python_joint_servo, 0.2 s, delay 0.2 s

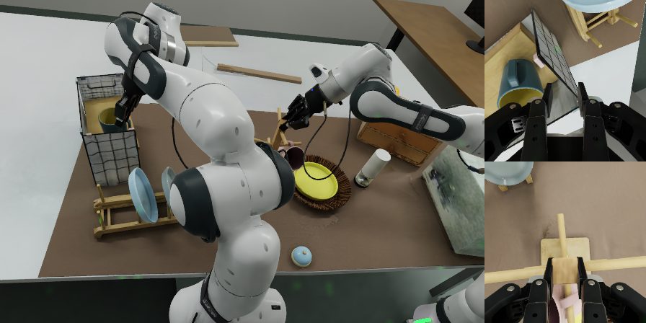R joints 9 26 41 -78 2 124 -38, 522 180 310, 8 52 -85, 99 -16 -1, 26. L joints -5 6 23 -94 21 98 126, 523 667 289, -14 34 -93, -92 29 25, 33. Camera -212 522 966, 64 -21 -74, -11 -98 18
right.servo_j([0.148, 0.452, 0.724, -1.364, 0.041, 2.159, -0.657])
right.gripper.move(0.026)
left.servo_j([-0.094, 0.098, 0.397, -1.644, 0.362, 1.714, 2.196])
left.gripper.move(0.033)

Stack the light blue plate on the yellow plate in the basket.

right.servo_j([0.142, 0.460, 0.714, -1.399, 0.030, 2.149, -0.667])
right.gripper.move(0.000)
left.servo_j([-0.142, -0.170, 0.338, -1.985, 0.575, 1.800, 2.284])
